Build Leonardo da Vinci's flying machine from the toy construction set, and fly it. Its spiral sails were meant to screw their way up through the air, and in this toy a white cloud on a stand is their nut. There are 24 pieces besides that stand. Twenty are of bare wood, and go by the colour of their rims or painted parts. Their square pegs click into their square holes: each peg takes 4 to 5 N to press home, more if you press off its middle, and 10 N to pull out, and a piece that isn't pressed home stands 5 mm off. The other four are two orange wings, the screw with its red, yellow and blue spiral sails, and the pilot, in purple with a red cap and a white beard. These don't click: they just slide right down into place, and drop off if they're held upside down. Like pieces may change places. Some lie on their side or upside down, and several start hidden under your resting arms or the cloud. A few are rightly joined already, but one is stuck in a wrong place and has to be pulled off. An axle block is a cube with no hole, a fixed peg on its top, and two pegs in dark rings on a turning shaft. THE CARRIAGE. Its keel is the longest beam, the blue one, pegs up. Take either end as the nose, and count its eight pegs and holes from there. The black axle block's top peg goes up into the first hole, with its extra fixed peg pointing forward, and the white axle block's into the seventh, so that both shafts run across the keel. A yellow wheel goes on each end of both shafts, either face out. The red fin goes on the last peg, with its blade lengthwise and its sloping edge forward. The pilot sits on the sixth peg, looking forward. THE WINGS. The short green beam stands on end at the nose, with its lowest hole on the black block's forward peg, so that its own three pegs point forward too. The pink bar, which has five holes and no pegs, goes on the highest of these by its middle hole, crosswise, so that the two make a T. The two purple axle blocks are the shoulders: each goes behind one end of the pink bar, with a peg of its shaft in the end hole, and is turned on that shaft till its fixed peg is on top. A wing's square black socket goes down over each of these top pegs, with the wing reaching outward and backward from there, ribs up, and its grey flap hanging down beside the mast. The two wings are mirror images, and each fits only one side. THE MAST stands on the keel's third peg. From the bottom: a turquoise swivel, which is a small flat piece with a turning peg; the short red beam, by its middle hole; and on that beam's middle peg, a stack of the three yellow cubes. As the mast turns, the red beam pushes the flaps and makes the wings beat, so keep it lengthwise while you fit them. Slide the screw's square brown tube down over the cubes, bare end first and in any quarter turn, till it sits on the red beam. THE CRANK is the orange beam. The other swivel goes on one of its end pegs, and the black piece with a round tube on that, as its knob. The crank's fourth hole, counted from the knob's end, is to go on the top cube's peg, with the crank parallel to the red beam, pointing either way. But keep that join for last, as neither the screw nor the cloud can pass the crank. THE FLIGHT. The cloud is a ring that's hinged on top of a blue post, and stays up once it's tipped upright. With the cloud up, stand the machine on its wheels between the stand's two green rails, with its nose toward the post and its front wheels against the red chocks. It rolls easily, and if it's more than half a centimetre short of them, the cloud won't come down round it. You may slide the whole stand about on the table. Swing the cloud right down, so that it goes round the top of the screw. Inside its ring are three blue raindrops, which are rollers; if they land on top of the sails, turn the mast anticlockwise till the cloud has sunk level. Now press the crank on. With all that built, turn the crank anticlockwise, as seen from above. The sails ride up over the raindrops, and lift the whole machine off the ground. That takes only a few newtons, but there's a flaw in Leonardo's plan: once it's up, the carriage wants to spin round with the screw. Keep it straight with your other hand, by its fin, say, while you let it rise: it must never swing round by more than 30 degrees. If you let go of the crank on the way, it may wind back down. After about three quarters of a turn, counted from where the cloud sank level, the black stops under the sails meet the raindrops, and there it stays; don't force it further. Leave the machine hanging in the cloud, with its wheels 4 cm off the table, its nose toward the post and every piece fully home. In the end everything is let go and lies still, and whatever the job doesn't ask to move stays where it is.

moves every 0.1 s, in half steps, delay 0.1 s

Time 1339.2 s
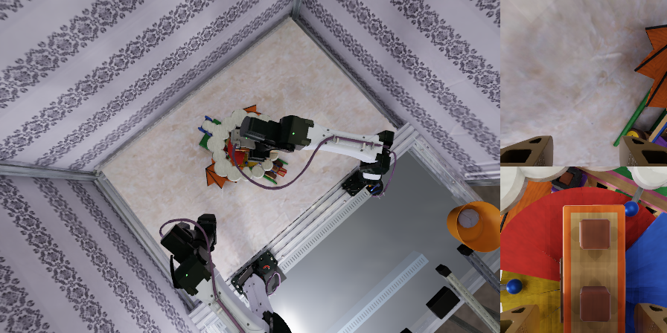C583 R497688288456590500504502600055 L466697225508593535504464593039

R546370505505500544500 L539500507477514518500
R551372504505500546500 L538500508479516519500
R549376504508500553500 L541498511482518521500
R546388505506500558500 L536500510482516524500
R543404505506498555500 L535500511484514523500
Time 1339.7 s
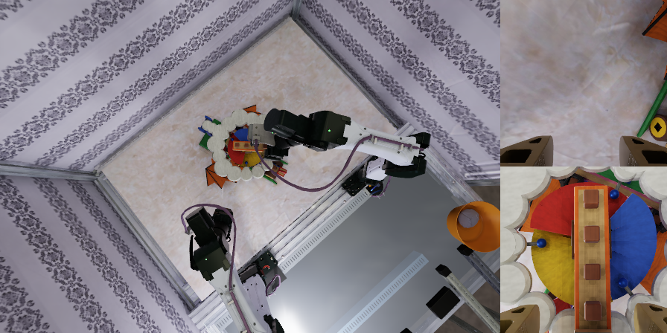C583 R509675287445584500505504600055 L475698228504597525519475595039

R547412506509500557500 L535500514487516525500
R551418504511500561500 L534500515488516527500
R551428501514500558500 L531500516488514527500
R539446504514498561500 L537502521490518531500
R523466506515498563500 L545506527490520536500
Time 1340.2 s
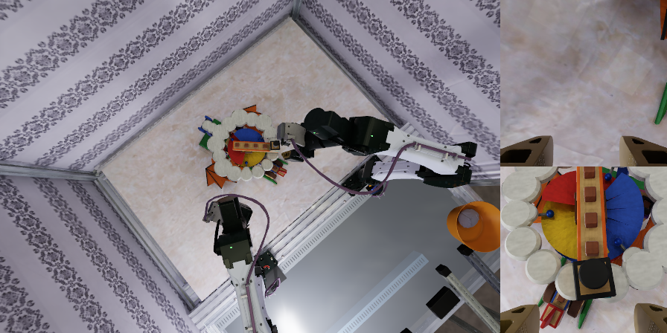C583 R524672286431573501506505600055 L487698231496598519538484591039

R499484507515496557500 L554510532492524540500
R477476509516496553500 L554510538498522543500
R463450510514496548500 L525504532502510535500
R470436511514498543500 L526502537509508536500
R478428510515500538500 L534500547513510537500
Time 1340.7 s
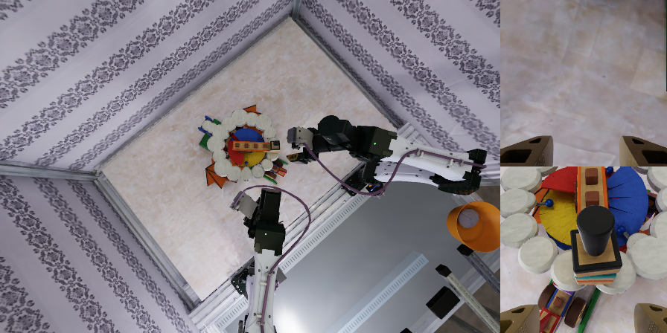C583 R527679286421562501504505600055 L501701235480597517558498582039

R485434508514500533500 L532500545514510533500
R491442508512500529500 L540502552520510532500
R492444506511500527500 L542500556523508535500
R492446506511500527500 L540500552523506532500
R492446506511500527500 L551502558527506533500
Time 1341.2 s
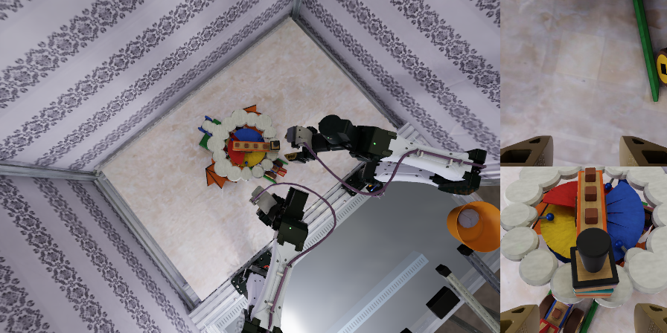C583 R526678286420560501504504600055 L512702240469591525567503574039

R494446508511500527500 L549500562533504533500
R495448506511500525500 L545500559531504531500
R495448506511500525500 L551502564535502530500
R495448506511500525500 L550502565538500529500
R495448506511500525500 L550500565537498528500
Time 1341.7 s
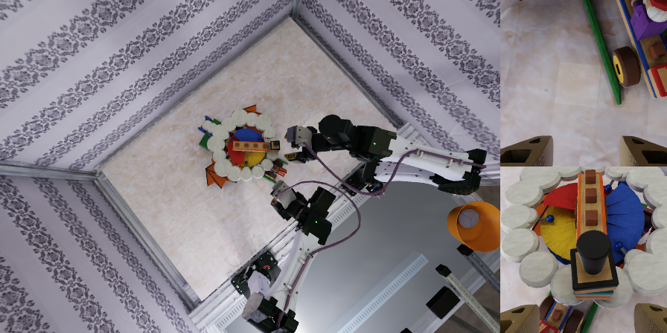C583 R525678286419559501504504600055 L523705247458582539572504569039

R495448506511500525500 L542502562536496525500
R495448506511500525500 L532500558536494522500
R495452506511500525500 L524500552533494520500
R492462506507500519500 L522500545529496519500
R491476505505500512500 L519498540526496516500
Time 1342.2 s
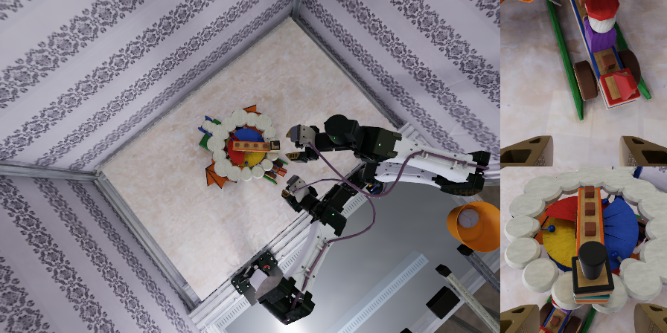C583 R526673287415553503504501600055 L532708256450570551572501569039

R489486504504500508500 L512498536522496514500
R491486505504500508500 L506500534520496514500
R491486505504500508500 L504502532518494513500
R491488505504500508500 L504506532517494514500
R492488504502500507500 L503506531517494514500
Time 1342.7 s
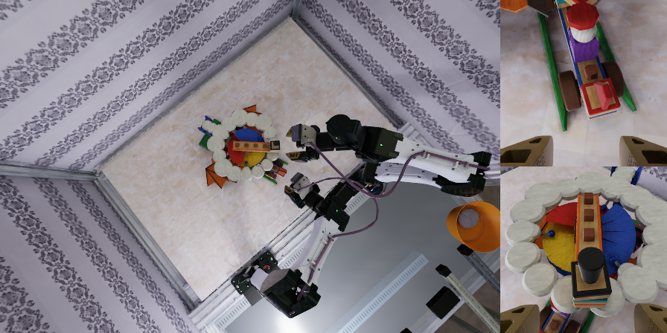C583 R526673287415552503504501600055 L534708260447564555571498571039

R492488504502500507500 L499504526514496512500
R492488504502500507500 L499500520512498510500
R492488504502500507500 L499498517511498509500
R492488504502500507500 L497498516509498511500
R492488504502500507500 L497498513508498512500
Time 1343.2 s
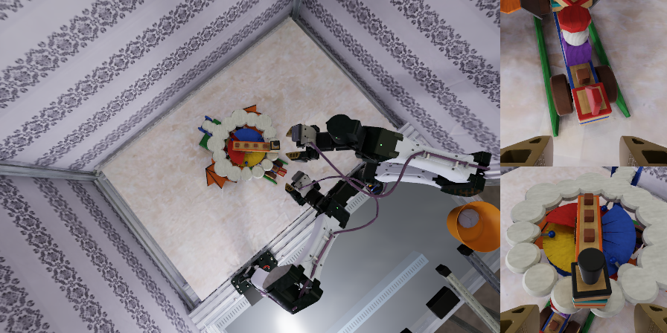C583 R526673287415552503504501600055 L535709261446563556570497571039

R492488504502502507500 L497500513508498512500
R492490504502502507500 L497500513507498511500
R495494503 L497500513507498511500
R496496502 L497500513507498511500
R496498502 L497500513507498511500
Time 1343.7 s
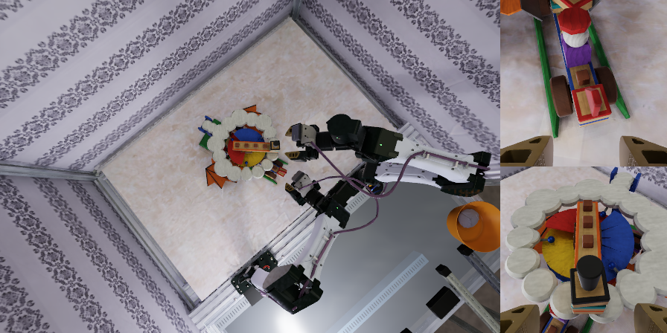C583 R525672287414550503504500600055 L535709261446562556570497571039

R499496502 L497500513507498511500
R499498502 L497500513507498511500
L497500510506498508500
L498498506505498507500
R499496502 L499496504
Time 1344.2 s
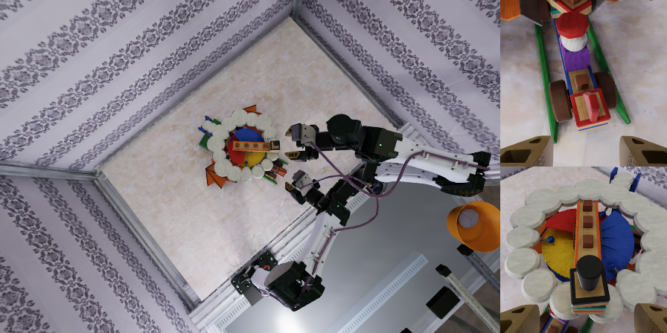C583 R525672287414550503504500600055 L534709262443559557570498572039

R499496502 L500498503
R499496502
R499496502
hold
hold
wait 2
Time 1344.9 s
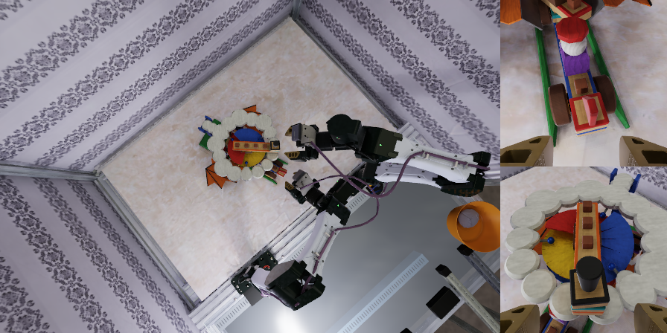C583 R525671287413550503504500600055 L534709263442558557569498572039

hold
hold
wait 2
R484508500 L493508512498504499500
R472516500500500500500 L484516523
R467520501 L481520526
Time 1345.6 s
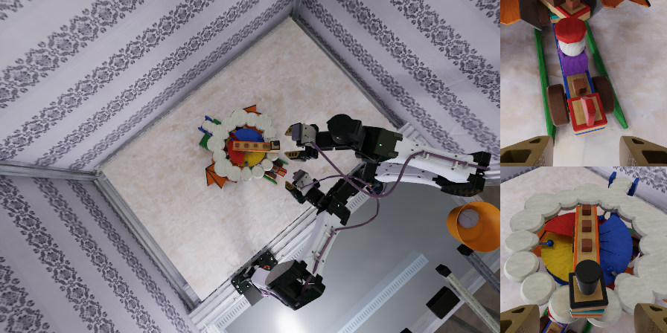C583 R524670288412548504504499600055 L535709264443557559570496571039

R464530499 L474526522494504500500
R467532496497498495500 L470530517493504502500
R470528496 L474530512493504502500
R473524495 L478528510493504499500
R478520495 L484524507493504499500
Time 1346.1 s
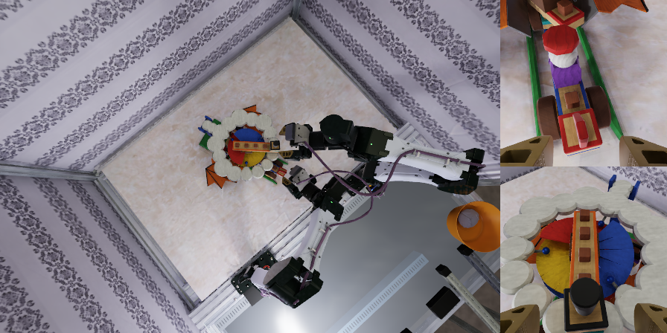C583 R519673288412548504504499600055 L532711268443557559570496571039

R478520495 L484524507493502499500
R477520496 L482526506493502499500
R474524497 L479530506492502501500
R478522495 L481530505490502499500
R482518493 L483528501490502499500
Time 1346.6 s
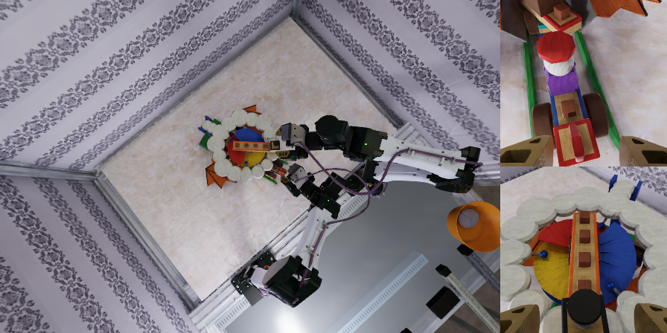C583 R517674288412548504504499600055 L530712270443556560570495571039

R487514494 L488526498490504499500
R488514495 L490526497490504499500
R488514495 L490526494490504499500
R488516495 L490524494490502499500
R488516495 L490524494491502498500
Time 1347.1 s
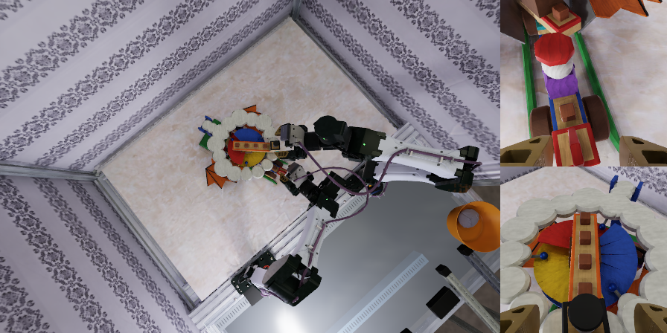C583 R517674288412548504504499600055 L530712270443556560571496571039

R488516495 L490522494491502498500
R488516495 L490522494491502498500
R488516495 L490522494491502498500
R491512495 L490522494491502498500
R495504496 L490522494491502498500
R498496499 L490518497491502498500
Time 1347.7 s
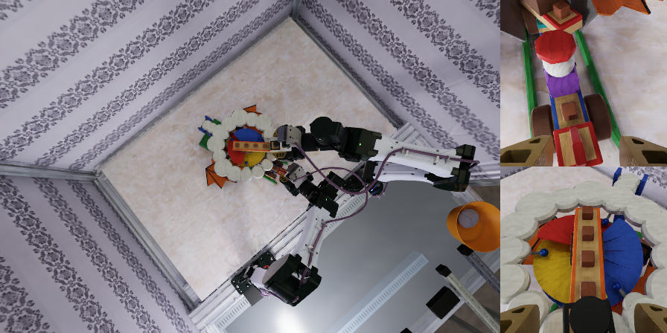C583 R516677288413550503503500600055 L529713270443557560571497571039

R498494499 L496510499
R498494499
R498494499
R498494499
R500496500
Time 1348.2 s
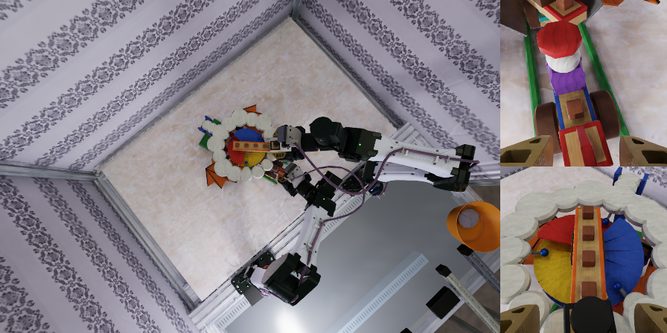C583 R516677288413550503504500600055 L528715270444559558571498570039

R500494500
R500494500
R500494500
R500494500
R500496500
R500496500
R500496500
R500496500
R500494500502500501460
R500496500502500501460
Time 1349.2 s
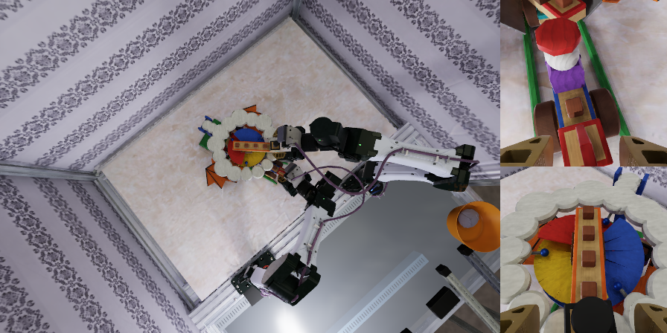C583 R516677287413550503503500600045 L529715270444559558571499570039

R500494500502500501465
R500496500502500501482
R498496499502500501483
R500496500502500501483
R500496500502500501483
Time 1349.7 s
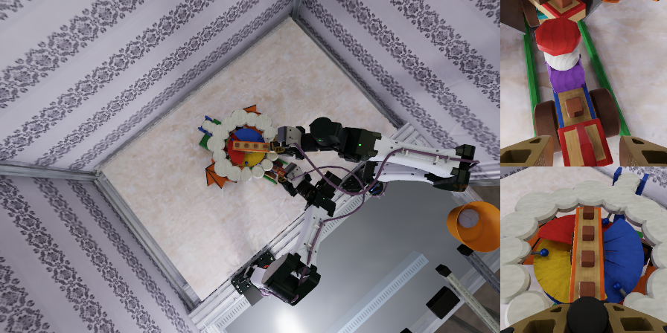C583 R516677288413550503504500600018 L529715270444559558571499570039

R500496500
R500496500
R500496500
R500496500
R500496500
R500496500
R500496500
R500496500
R500496500
R500496500
R500496500
R500496500
R500496500
hold
R500496500
hold
R500496500
R500496500
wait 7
R500496513500502500490 L500498500500500500484
R501496524499506502490 L500498500500500500484
R500496537499510502490 L500500500500500500491
R498496546500512500490
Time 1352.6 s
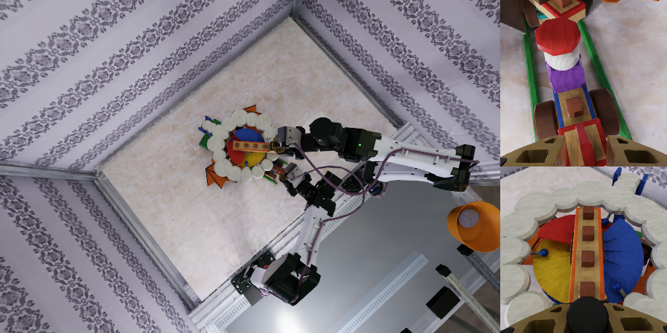C583 R516677288413550504504500600017 L529715270444559558571499570023

R494496557500514500490
R487498562500516500490
R482502565498516499490
R477502564500516500490
R474500562499514502490
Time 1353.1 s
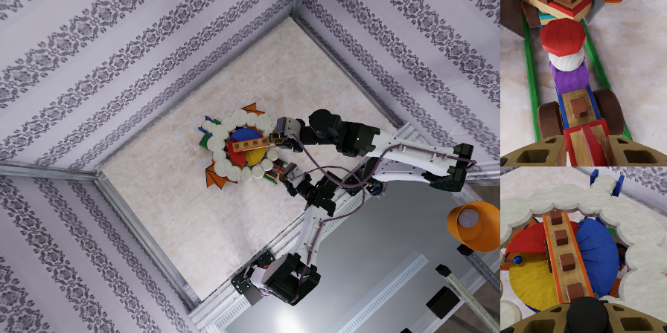C583 R514676296414550510511500599017 L529715270444559558571499570023

R471500562499514502490
R467498564500512503490 L500498500
R463500563500512503490
R458498556500510503490 L500496500
R455496551500508503490 L500494500
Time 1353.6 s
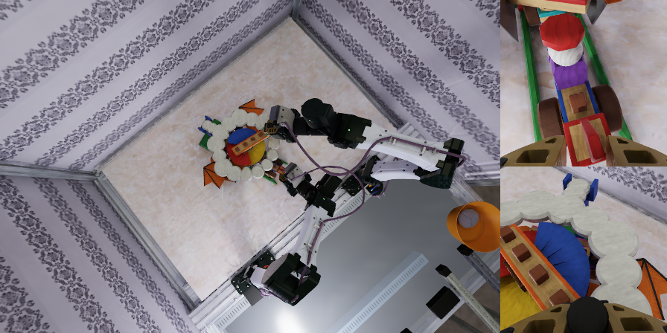C583 R510677304415551515517500599017 L529715270444559558571499570023

R453494547499508504490 L500492500
R451496545499506504490 L500492500
R448496537 L502490501
R443494528 L502490501
R444496521497500503490 L502488501
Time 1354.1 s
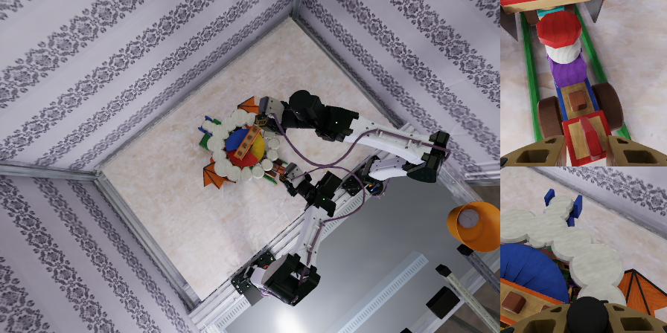C583 R501675311415550518520498598017 L529715270444559558571498570023

R449498520 L502488501
R459500515 L502488501
R465498510 L502488501
R468500507496500502490 L502488501
R468500507 L502488501
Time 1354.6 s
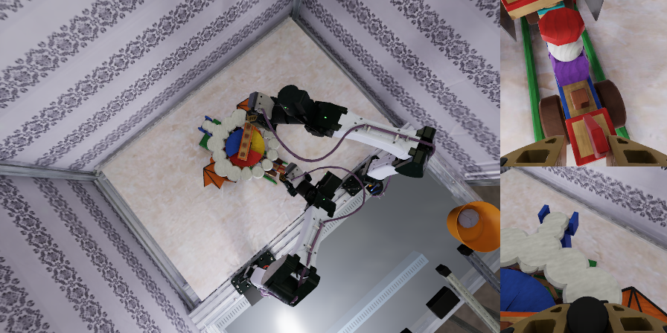C583 R494674313415550517519498598017 L529714270444559559571498570023

R471502507 L502488501
R472502505 L502488501
R472502502496500502490 L502488501
R469502503 L503486503
R475502502 L503488503
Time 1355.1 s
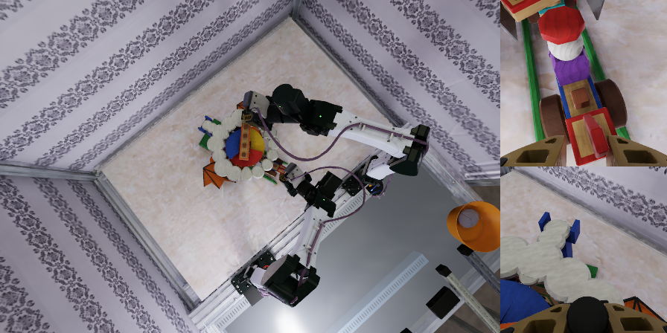C583 R491674313415550517518498598017 L528714270444559558571498570023

R480504502 L502490501
R485506503 L500494500
R485506503 L500494500
R485504503 L502494501
R485504503 L502494501
R485506503 L502494501
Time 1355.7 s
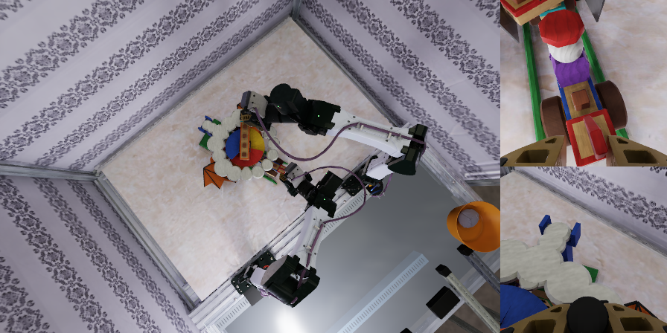C583 R490674313415550517518498598017 L529713270444559558571498570023

R485506503 L502496501
R486506504 L502496501
R485506503 L502496501
R485506503 L502496501
R485506503 L502496501
R486506504 L502496501
R486506504
R487504503
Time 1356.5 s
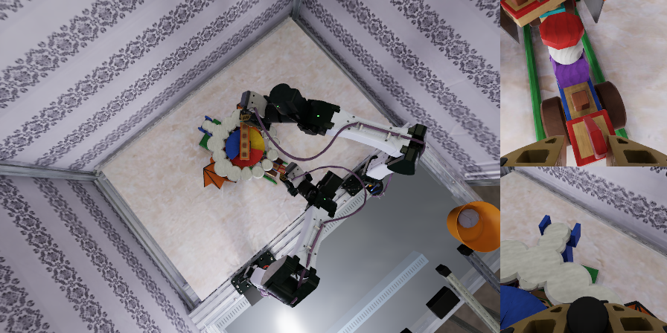C583 R490674313415550517518498598017 L529713270444559558571498570023

R489502501
R490502502
R490502502
R490502502
R490502502
R490502502
R489502501
R492502501
R493502502
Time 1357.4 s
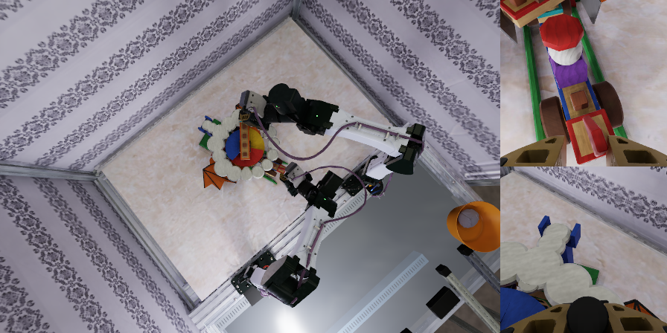C583 R489674313415550517519499598017 L529713270444559558571498570023

R494502500
R494500500
R486500498499498502490 L502498501
R477500496
R467498493499494502490 L503496500
R464498490499494502490 L501498498
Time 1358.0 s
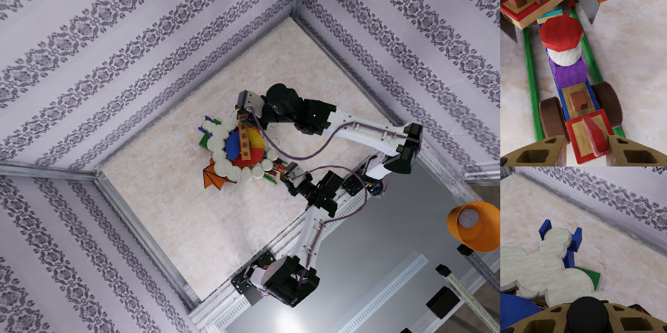C583 R487674313415550516518499598017 L529712270444559558571498570023

R459498484499492502490 L500496497
R457498480498492499490 L498496499
R457498474498492499490 L498494499
R458498470498490499490 L500492500
R463500466498490499490 L500492500
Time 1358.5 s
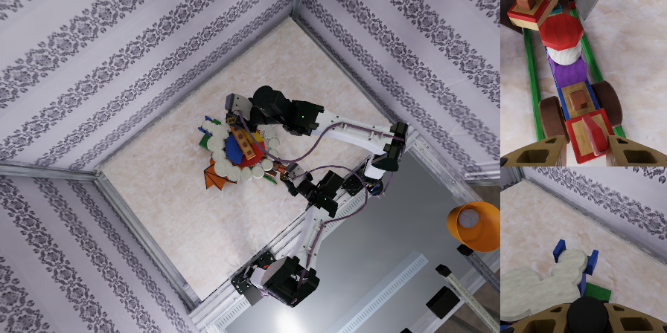C583 R478673310414549513514499599017 L529711270444559558571498570023

R466500463498490499490 L500494500
R468500457498490499490 L498494499
R470500454497490497490 L500494497
R474500450497488497490 L500494497
R478502448498488496490 L500492500
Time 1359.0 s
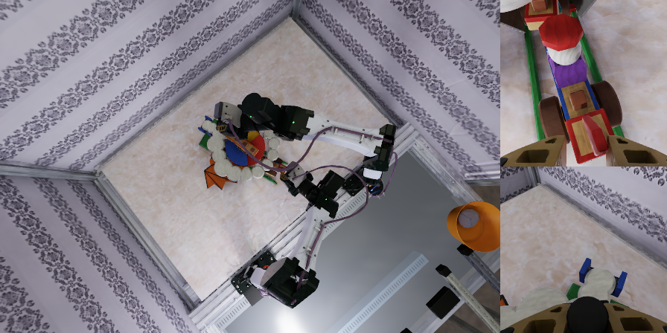C583 R471671303413548507508499600017 L529710270444559558571498570023

R484502445498488496490 L500492500
R486502442498488496490 L500492500
R490504440498488496490 L498494499
R495504438498488496490 L498494499
R502506439498488496490 L500494497
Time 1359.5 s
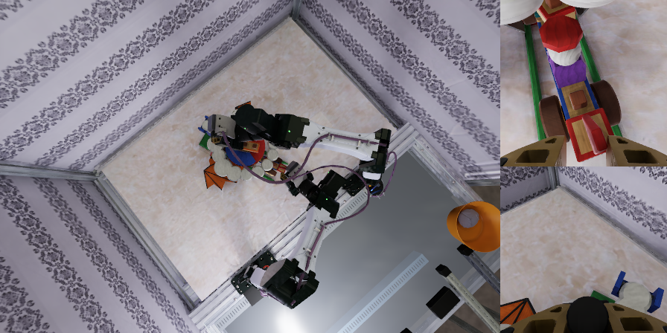C583 R467669292412548501500499600017 L529709270444559558571498570023

R506506440498488496490 L501494498
R513504441498488496490 L498494499
R519500437500486497490 L498494499
R528498429498484496490 L498494499
R537494419497482497490 L500492497
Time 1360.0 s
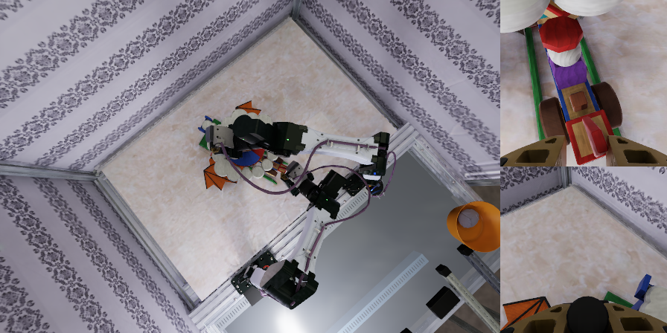C583 R467670285413549498497498600017 L529708270444559558571498570023

R544494419497482497490 L500492497
R549494426497482497490 L498492499
R554494436497484497490 L498492499
R559494440498484496490 L500494497
R563494443498484496490 L500494497
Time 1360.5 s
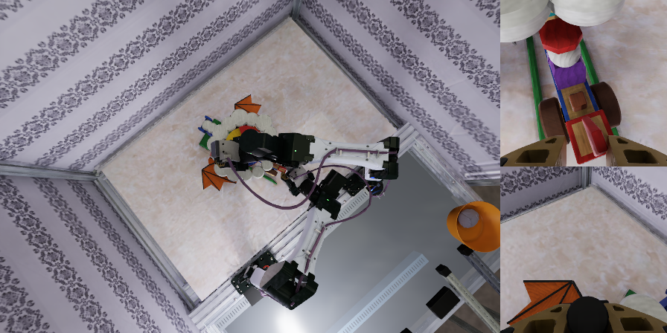C583 R472668274413548492490498599017 L529706270444559558571498570023

R566496449498486496490 L500494497
R571496455498486496490 L498496499
R573496462498488496490 L497496497
R573498470498490496490
R569500477500492497490
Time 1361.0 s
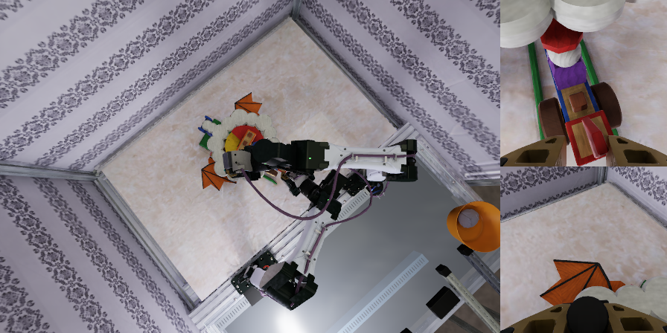C583 R480667267414549488485499599017 L529705270444559558571498570023

R559500482500492497490
R552502488500494497490 L501502498
R548504493500494497490
R548504493500494497490
R545504496
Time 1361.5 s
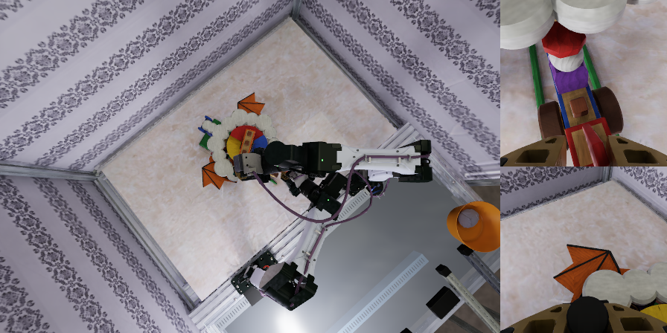C583 R487667265414549486484499599017 L529705270444559558571499570023

R544504498
R543504502
R543504502
R539504504
R533504504
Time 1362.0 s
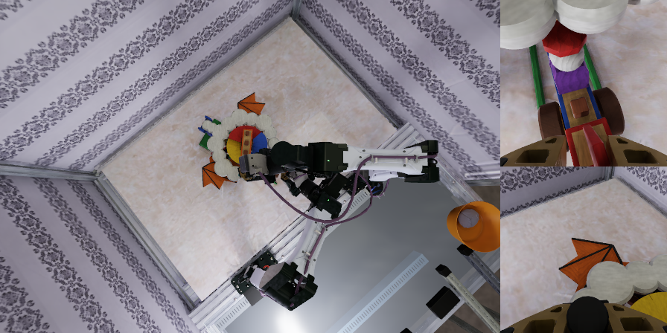C583 R490667265414549486483500599017 L529705270444559558571498570023

R527504505
R526504503
R526504503
R527504502
R527504502
R521504500
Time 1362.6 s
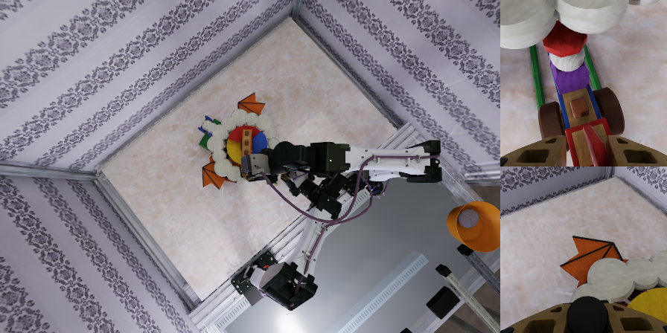C583 R492667265414549486483500599017 L529705270444559558571498570023

R517504499
R516504500
R517504501
R517504501
R517504499
R517502499
R517504499
R517504501
R516504500
R516504500
R517504499
R516504500
R516504500
R516504500
R517504499
R516504500
R514502499
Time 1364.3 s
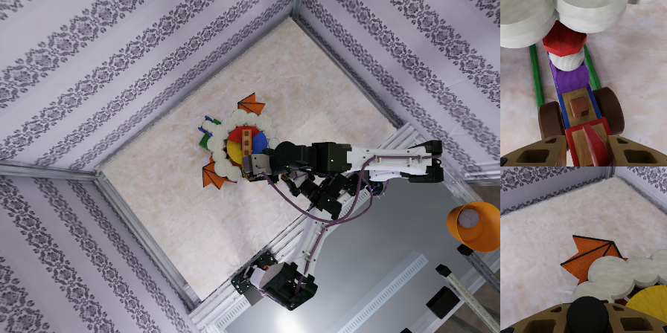C583 R492667265414549485483500599017 L529705270444559558571498570023

R513502497
R514502499
R518504500
R524504499
R524504499
R526506501
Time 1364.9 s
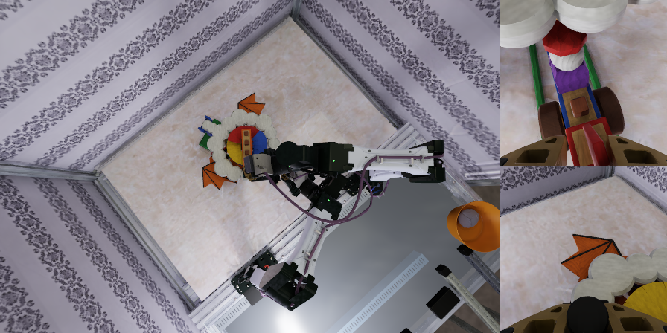C583 R494667265414549485483500599017 L529705270444559558571498570023

R527504502
R526506501
R521504500
R518506500
R517504499
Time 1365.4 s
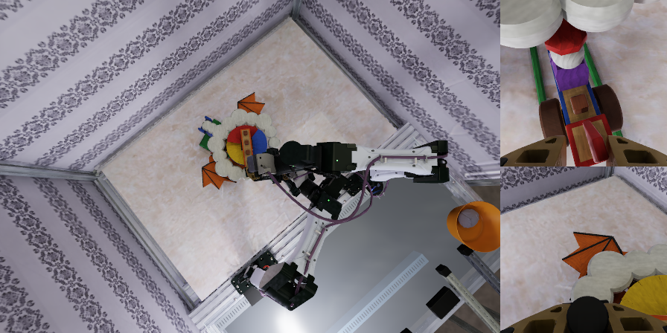C583 R495667265414549486483499599017 L529705270444559558571498570023

R517504499
R517504499
R517504499
R517504499
R515504497
R511506496
R508506494
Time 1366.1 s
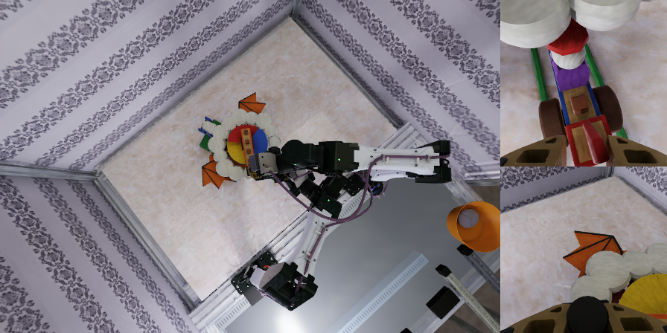C583 R496667266414548486483499598017 L529705270444559558571498570023

R505506494
R505506494
R507506495
R507506495
R505506494
R505506494
R505506494
R507506495
R507506495
R507506495
R505504494
R505504494
R504504495
R504504498
R504504498
R505504497500500497529 L500500500503500500518
R504504495500500497529 L500500500503500500518
R504504498500500497524 L498500499501500498510
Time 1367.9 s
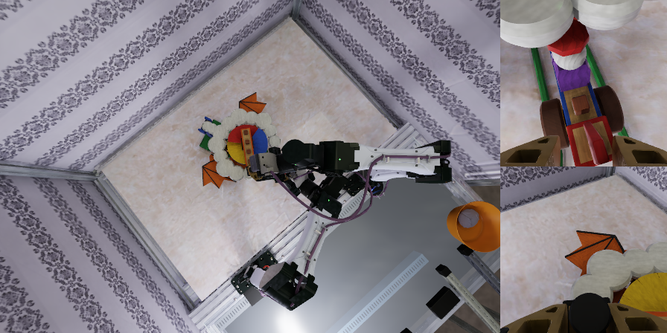C583 R497666265414548485482499598033 L529705270444559558571498570035

R499514504
R492526506501504493500
R492530506501504490500
R501518511501504493500 L510488488
R508508515502506494500 L521474475
